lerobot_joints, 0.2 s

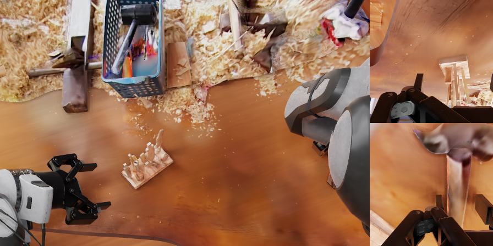R joints 5 14 -23 -150 16 162 -61, 397 -401 17, -1 0 -100, -45 89 0, 49. L joints -80 -46 105 -170 2 175 97, 349 132 63, 19 -68 -71, 96 28 0, 89. Camera 66 -15 958, 42 -5 -91, -12 -99 0
{"right_j1.pos": 4.7, "right_j2.pos": 13.7, "right_j3.pos": -23.3, "right_j4.pos": -150.0, "right_j5.pos": 16.3, "right_j6.pos": 162.0, "right_j7.pos": -61.5, "right_grip.pos": 56, "left_j1.pos": -80.4, "left_j2.pos": -46.3, "left_j3.pos": 104.6, "left_j4.pos": -170.4, "left_j5.pos": 2.4, "left_j6.pos": 175.0, "left_j7.pos": 96.6, "left_grip.pos": 100}

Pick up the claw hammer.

{"right_j1.pos": 3.8, "right_j2.pos": 14.5, "right_j3.pos": -22.3, "right_j4.pos": -149.4, "right_j5.pos": 17.6, "right_j6.pos": 161.9, "right_j7.pos": -62.6, "right_grip.pos": 42, "left_j1.pos": -80.3, "left_j2.pos": -46.2, "left_j3.pos": 104.5, "left_j4.pos": -170.5, "left_j5.pos": 2.4, "left_j6.pos": 175.0, "left_j7.pos": 96.5, "left_grip.pos": 100}
